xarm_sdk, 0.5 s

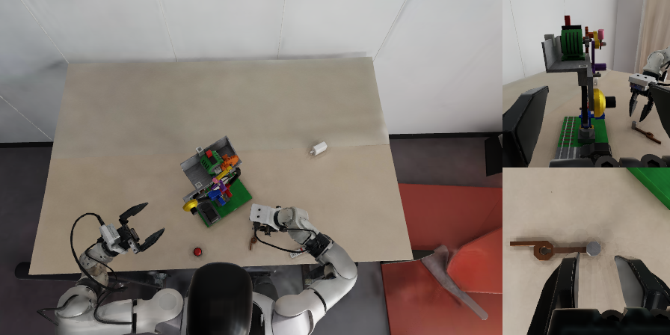R 271 -70 39, 6 50 -86, 99 -11 0, 28. L 227 211 241, 62 -77 13, -78 -63 -1, 78. Camera 26 -43 1092, 38 1 -92, 4 -100 1
right.set_servo_cartesian([271.2, -69.8, 39.1, 180.0, -30.3, 83.7])
right.set_gripper_position(295)
left.set_servo_cartesian([226.6, 211.5, 240.7, -4.0, -82.3, 132.7])
left.set_gripper_position(823)

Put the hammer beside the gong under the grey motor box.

right.set_servo_cartesian([269.6, -62.8, 25.3, 180.1, -30.0, 83.7])
right.set_gripper_position(303)
left.set_servo_cartesian([226.6, 211.6, 240.6, -3.4, -82.3, 132.1])
left.set_gripper_position(836)
